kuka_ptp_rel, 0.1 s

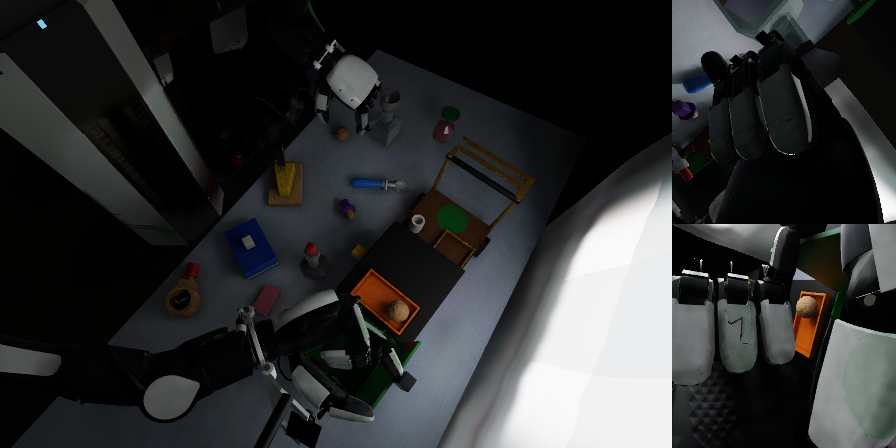R joints -24 -70 86 -59 35 -102, 620 -78 243, 87 1 -50, 1 -100 -1, 43, tips 39 101 68, 40 34 75, 23 74 8, 39 72 -5, 53 72 -17. L joints 98 -44 31 -49 -81 68, 241 334 59, 14 -49 -86, 96 27 0, 66, tips 27 -117 74, 29 -26 78, 19 -74 9, 32 -73 -5, 47 -73 -20. Camera 578 -108 717, -26 32 -91, 77 63 0

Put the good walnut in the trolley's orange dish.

R: GRIP(39.6)
L: PTP_REL {A1 -0.06, A2 -0.23, A3 0.19, A4 -0.02, A5 0.07, A6 -0.02}
L: GRIP(63.2)
